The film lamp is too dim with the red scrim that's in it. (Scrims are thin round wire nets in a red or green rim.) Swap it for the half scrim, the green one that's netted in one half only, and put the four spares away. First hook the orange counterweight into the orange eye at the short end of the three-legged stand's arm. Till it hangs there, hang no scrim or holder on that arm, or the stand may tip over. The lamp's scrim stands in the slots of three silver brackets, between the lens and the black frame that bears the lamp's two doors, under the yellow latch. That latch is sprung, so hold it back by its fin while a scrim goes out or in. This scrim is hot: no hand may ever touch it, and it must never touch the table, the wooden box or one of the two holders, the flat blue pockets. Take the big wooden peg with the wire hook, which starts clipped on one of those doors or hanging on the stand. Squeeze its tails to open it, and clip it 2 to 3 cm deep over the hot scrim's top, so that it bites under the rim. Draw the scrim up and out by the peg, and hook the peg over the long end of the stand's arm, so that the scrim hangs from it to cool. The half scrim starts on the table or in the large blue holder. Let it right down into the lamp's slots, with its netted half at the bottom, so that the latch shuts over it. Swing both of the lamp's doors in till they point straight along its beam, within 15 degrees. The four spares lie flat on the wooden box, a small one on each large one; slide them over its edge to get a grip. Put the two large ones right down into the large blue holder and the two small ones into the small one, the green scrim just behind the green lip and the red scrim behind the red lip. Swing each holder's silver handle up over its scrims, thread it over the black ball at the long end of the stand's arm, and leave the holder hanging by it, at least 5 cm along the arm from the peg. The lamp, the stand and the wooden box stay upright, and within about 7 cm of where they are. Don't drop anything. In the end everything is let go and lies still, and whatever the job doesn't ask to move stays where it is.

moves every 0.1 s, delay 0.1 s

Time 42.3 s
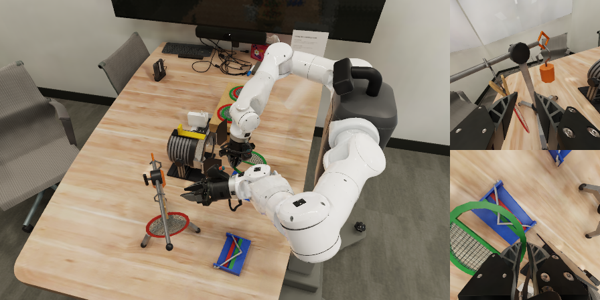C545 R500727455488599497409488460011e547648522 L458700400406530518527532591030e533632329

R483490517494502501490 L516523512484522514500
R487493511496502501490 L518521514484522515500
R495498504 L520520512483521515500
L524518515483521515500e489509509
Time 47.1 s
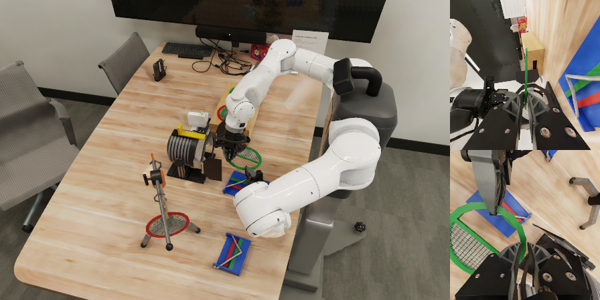C545 R496725460487599491408484463018e551647526 L512726450470504595486599492003e512657355

hold
hold
hold
hold
R502485502501499500474
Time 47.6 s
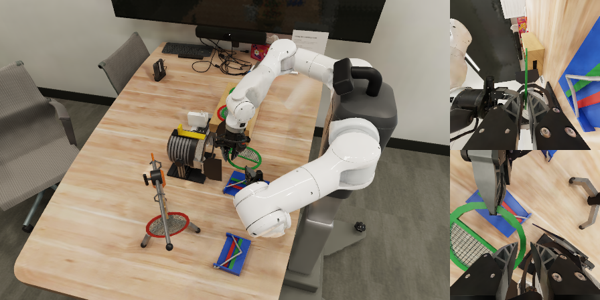C545 R496725460486599491408484463025e551646527 L512726450470504595486599492003e512657355

R504470503501498501474
R501474501502496504488
R501487501503494505500
R500492502509486509500
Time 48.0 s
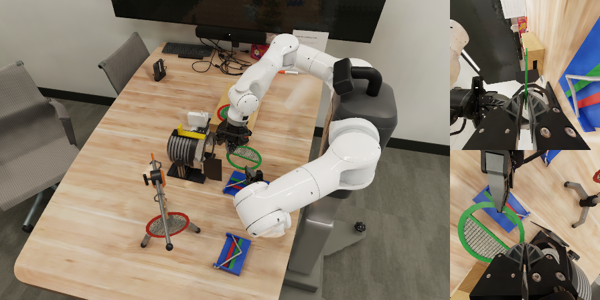C545 R496716461483598493411482459000e552642528 L512726450470504595486599492003e512657355

R498491502514479515500
R499491500515476516500
R498492502515476515500
R496491503515476514500
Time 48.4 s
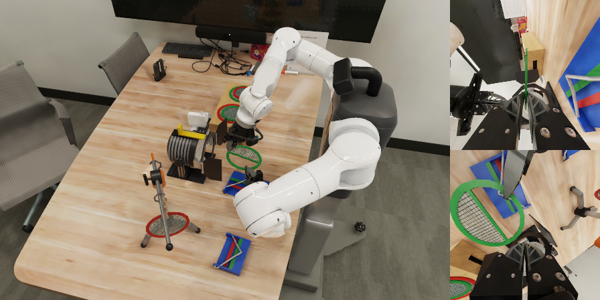C545 R495712462463593504432476431000e552635527 L512726450470504595486599492003e512657355

R496491503515476513500
R495492504515476513500
R494493506516475513500
R493493508516475513500
